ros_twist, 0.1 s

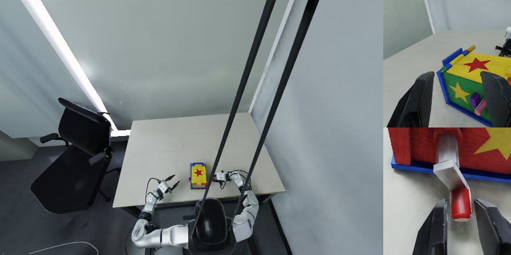R 334 -95 28, 21 80 -55, 96 -8 25, 20. L 291 152 190, 60 -80 0, -78 -59 -21, 39. Camera -77 75 1094, 65 -4 -76, -9 -100 -2

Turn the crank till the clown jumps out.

right_twist: {linear: {x: 0.000, y: 0.000, z: 0.000}, angular: {x: -0.02, y: 0.02, z: 0.01}}
right_gripper: {position: 0.013}
left_twist: {linear: {x: 0.000, y: 0.000, z: 0.000}, angular: {x: 0.00, y: 0.00, z: 0.00}}
left_gripper: {position: 0.040}
